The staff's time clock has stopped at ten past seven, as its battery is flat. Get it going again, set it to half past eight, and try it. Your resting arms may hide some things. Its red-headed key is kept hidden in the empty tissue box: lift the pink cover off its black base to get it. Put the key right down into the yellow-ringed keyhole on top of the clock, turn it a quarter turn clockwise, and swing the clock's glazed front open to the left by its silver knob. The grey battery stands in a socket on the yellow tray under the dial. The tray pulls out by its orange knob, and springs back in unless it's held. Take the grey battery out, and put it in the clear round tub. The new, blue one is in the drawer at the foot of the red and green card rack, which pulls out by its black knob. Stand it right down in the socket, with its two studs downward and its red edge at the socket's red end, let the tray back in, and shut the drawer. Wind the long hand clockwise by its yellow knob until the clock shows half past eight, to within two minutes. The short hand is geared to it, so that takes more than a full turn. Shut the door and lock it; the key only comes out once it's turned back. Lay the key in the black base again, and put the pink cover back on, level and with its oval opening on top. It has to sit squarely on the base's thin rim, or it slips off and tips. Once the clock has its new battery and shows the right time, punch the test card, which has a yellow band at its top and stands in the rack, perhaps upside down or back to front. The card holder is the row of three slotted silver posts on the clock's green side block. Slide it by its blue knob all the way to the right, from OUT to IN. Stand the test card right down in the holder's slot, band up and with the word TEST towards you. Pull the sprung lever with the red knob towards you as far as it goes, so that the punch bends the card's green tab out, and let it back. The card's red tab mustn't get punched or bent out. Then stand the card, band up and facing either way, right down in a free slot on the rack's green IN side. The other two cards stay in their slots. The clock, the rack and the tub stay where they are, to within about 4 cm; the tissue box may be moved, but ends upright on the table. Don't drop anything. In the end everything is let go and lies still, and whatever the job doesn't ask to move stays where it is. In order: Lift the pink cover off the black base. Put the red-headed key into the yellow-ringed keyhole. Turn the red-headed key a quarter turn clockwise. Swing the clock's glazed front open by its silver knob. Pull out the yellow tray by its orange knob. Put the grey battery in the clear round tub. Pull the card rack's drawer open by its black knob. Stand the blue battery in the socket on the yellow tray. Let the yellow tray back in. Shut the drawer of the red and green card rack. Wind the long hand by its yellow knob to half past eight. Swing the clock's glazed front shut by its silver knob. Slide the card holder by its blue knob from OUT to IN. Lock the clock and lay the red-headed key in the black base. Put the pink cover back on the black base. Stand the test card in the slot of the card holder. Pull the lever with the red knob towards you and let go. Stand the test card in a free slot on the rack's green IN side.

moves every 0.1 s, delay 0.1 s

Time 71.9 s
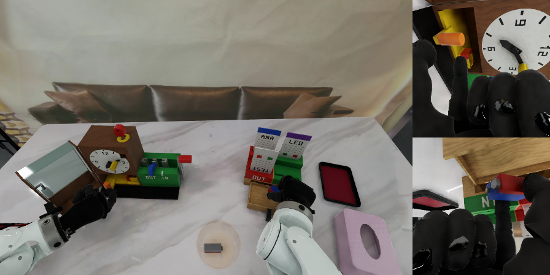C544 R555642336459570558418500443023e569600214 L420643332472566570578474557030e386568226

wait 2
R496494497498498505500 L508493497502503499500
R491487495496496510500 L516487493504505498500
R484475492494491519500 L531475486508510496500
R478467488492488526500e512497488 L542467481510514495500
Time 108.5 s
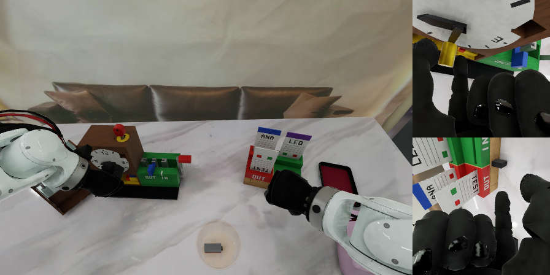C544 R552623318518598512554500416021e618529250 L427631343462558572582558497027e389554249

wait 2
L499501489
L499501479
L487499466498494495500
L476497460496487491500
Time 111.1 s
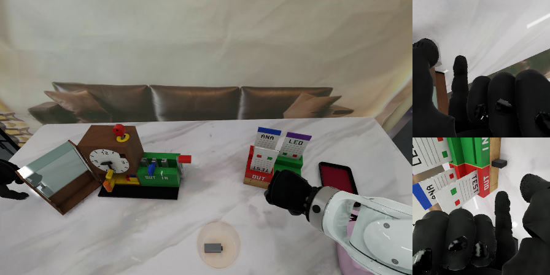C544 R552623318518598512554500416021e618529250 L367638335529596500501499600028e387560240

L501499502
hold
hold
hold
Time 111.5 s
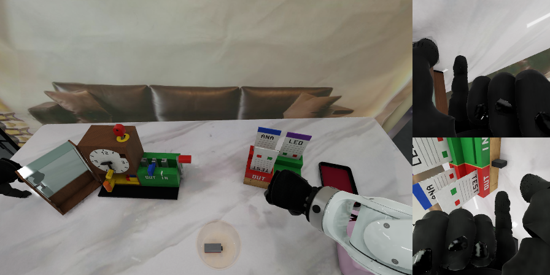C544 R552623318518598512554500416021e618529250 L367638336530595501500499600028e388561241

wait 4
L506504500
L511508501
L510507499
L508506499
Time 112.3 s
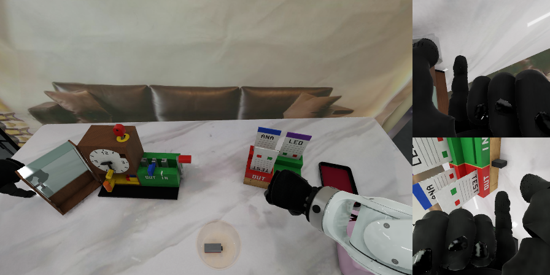C544 R552623318518598512554500416021e618529250 L371640337530595501501499600028e388562241

L507506499
L506506499
L505505499
L506504499
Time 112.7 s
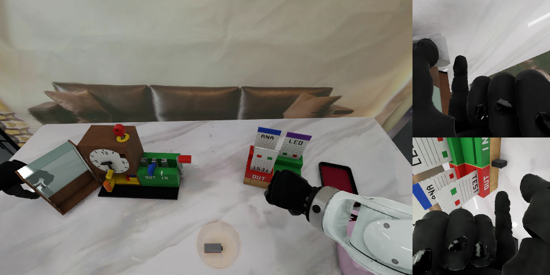C544 R552623318518598512554500416021e618529250 L373641337530595501501499600028e388562240

L506504499
L506505499
L503504499
L502503499500500500479
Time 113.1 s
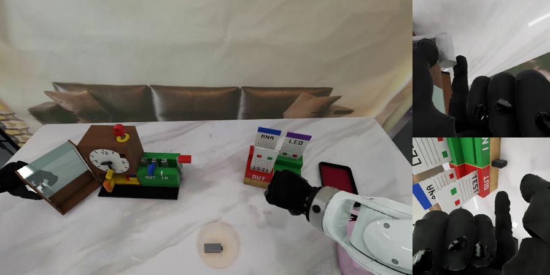C544 R552623318518598512554500416021e618529250 L375643337530595501501499600028e388563239

L501501499500500500479
L501501499500500500493
hold
hold
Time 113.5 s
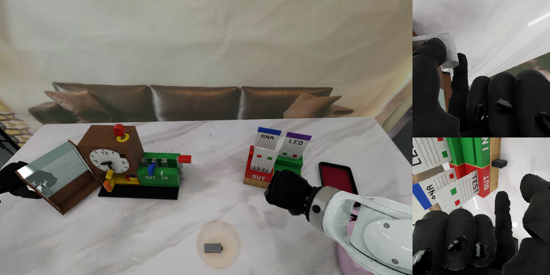C544 R552623318518598512554500416021e618529250 L376643337530595501501498600016e388563239

hold
L500501499499500500505
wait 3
L505501490501498498500
L511501480502495495500
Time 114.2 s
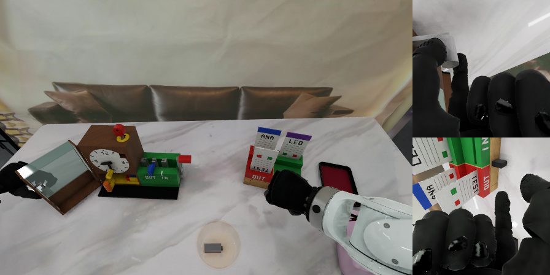C544 R552623318518598512554500416021e618529250 L376643336530595502500498600016e387562237

L524501465503492491500
L534501456504490488500
L546501455505491487500
L553502460506491487500
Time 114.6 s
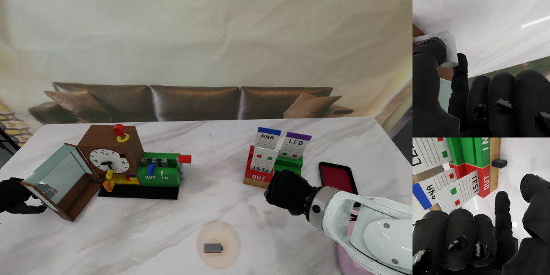C544 R552623318518598512554500416021e618529250 L384643324541590513484493598016e380558223

L560502470506490487500
L564502478507490487500
L566502489508491487500
L565502498508490487500
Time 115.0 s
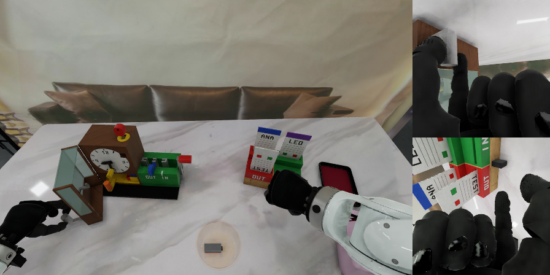C544 R552623318518598512554500416021e618529250 L406643314552580530468486594015e379558216

L562502510507487490500
L559502518506485492500
L551501525503483495500e537548504
L543501528501482497500e541546508
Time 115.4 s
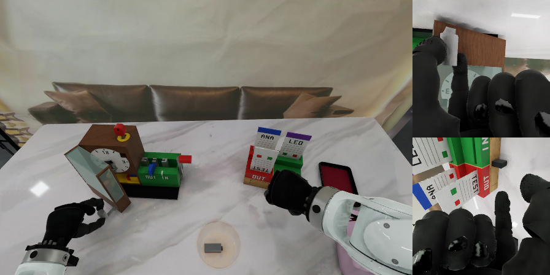C544 R552623318518598512554500416021e618529250 L429643319553570547449481584015e388572216

L529502522500487498500
L519502517500492498500
L513502513499495499500
L512502512499495499500
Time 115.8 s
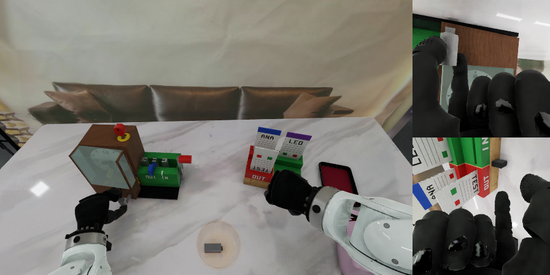C544 R552623318518598512554500416021e618529250 L440643328545569556435482574015e400585220

L507502507
L504502502
L502502500
L502502500
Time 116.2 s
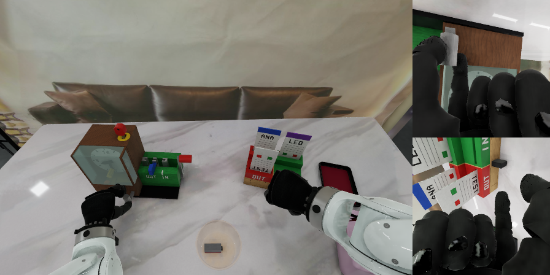C544 R552623318518598512554500416021e618529250 L441643330544569558433482572015e402586221

L502502500
L502502500
L501502500
L501502500
L502502500
L502502500
L501502500
L501502500
L502502500
L502502500500500500521
L502502500500500500521
L501501500500500500511
hold
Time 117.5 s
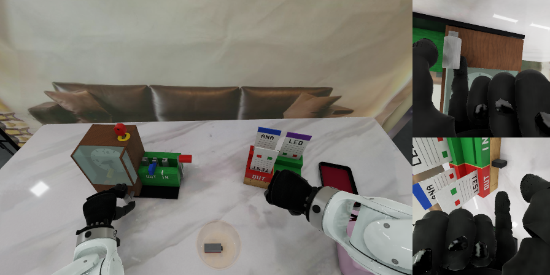C544 R552623318518598512554500416021e618529250 L442643330544569557433483572029e402586221

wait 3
L492498493
L484497486
L481498469
L483498456
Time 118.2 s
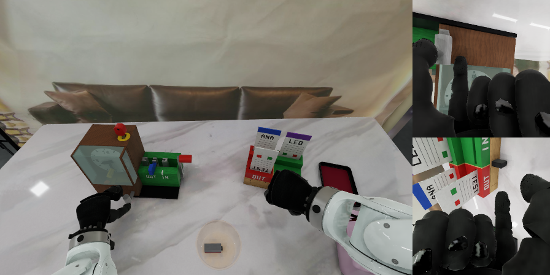C544 R552623318518598512554500416021e618529250 L437642325544569558433482572029e399584217

L501491453501503506500
L518482458503506513500
L524480487508510522500
L519485513511512529500e502502519
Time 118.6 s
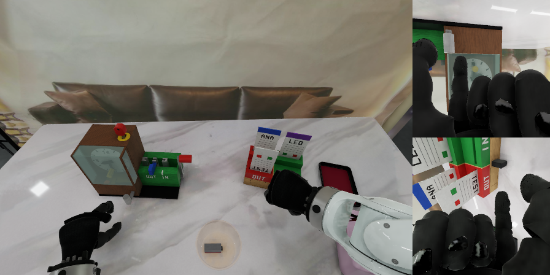C544 R552623318518598512554500416021e618529250 L440637311537572559441469575029e394580211

L513485530513513532500e504502529
L512487533513512531500
L510488534513512532500
L510489533512512532500
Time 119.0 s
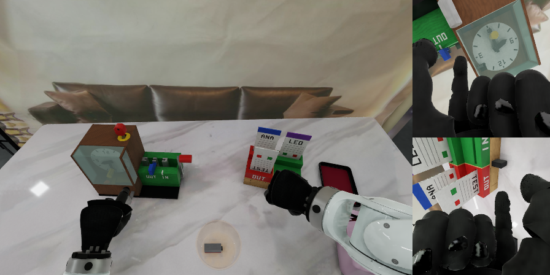C544 R552623318518598512554500416021e618529250 L446631321515573567478436574029e395581220

L509489533512512532500
L509487535514512532500
L508487535513512530500e507499521
L509488533512512529500e508501515
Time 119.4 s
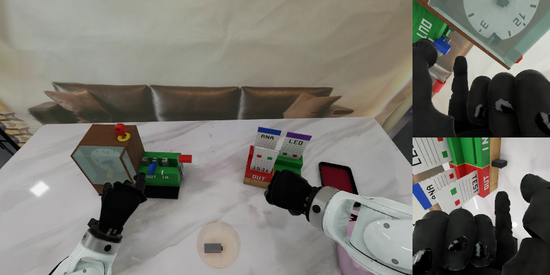C544 R552623318518598512554500416021e618529250 L452627335495560580531425558029e397579232

L503492524509507521500
L502494517506505514500
L503496509503503507500
L501498504e503503498
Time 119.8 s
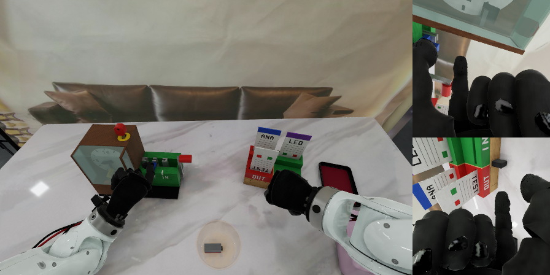C544 R552623318518598512554500416021e618529250 L453624342490551585551429548029e398579235

Le502504496
L500502499
L501501499
hold
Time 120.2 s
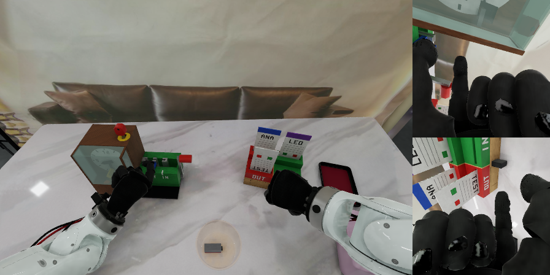C544 R552623318518598512554500416021e618529250 L453624343489550586552430548029e399579235

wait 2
L501502506
L502504513
L502505520
L502504522e520512507
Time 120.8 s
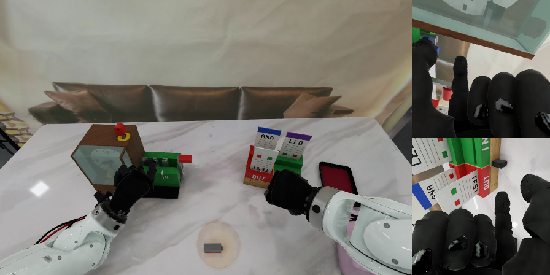C544 R552623318518598512554500416021e618529250 L453626345490551586552430548029e402581237

L506503518e519513504
L508504511
L513503504
L515500501
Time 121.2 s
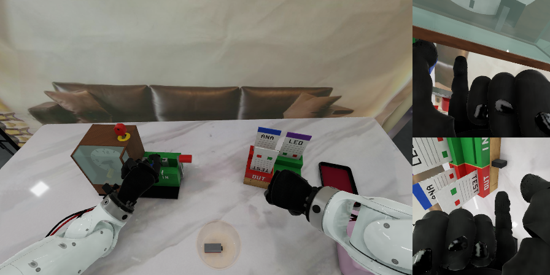C544 R552623318518598512554500416021e618529250 L456627351489550586552429548029e408584239

L517499500
L519499499e511509496
L518499499e512509495
L515500498
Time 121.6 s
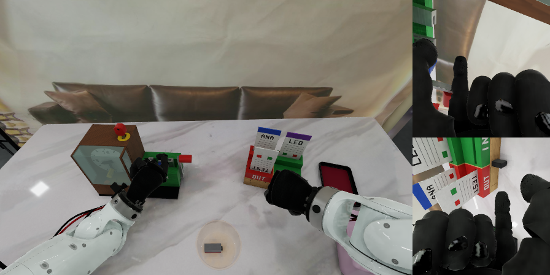C544 R552623318518598512554500416021e618529250 L461627352489550586553430548029e411586239

L510500498
L506500499
L503501499
L503501499
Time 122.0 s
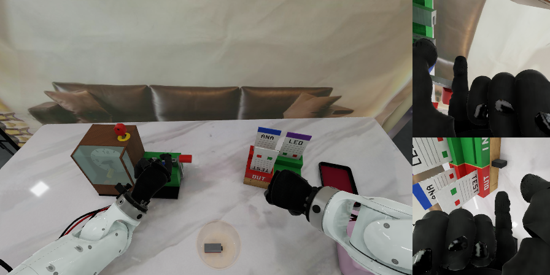C544 R552623318518598512554500416021e618529250 L464627352489550586552429548029e412587238

L504500499
L504500499
L503501499
L503500499
L503500499
L503500499
L503500499
L503500499
L503500499
L498497495
L494494490
L495482480500502502500
L495473473499503504500
L499460486497512514500
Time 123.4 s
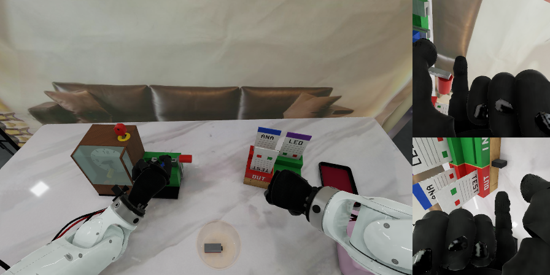C544 R552623318518598512554500416021e618529250 L465622346491551586554430547029e406584236

L503453501494520523500e461462504
L494440514496522525507e465456513
L488437516497522525507
L468450516497522526507
